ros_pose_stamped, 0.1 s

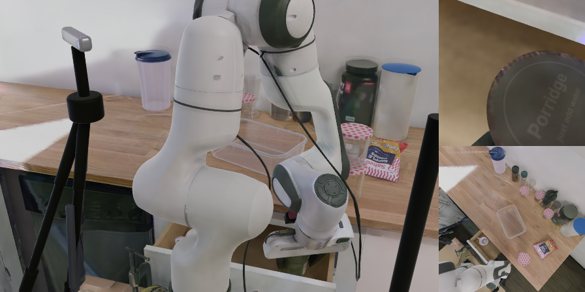R 279 -158 -133, 38 17 -91, 41 -91 0, 75. Camera -612 -202 620, 87 24 -43, 27 -96 0
pose: {position: {x: 0.2792, y: -0.1582, z: -0.1329}, orientation: {x: -0.955, y: -0.204, z: -0.211, w: 0.046}}
gripper: {position: 0.0749}

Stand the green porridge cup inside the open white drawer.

pose: {position: {x: 0.2726, y: -0.1681, z: -0.1451}, orientation: {x: -0.963, y: -0.190, z: -0.189, w: 0.034}}
gripper: {position: 0.0720}
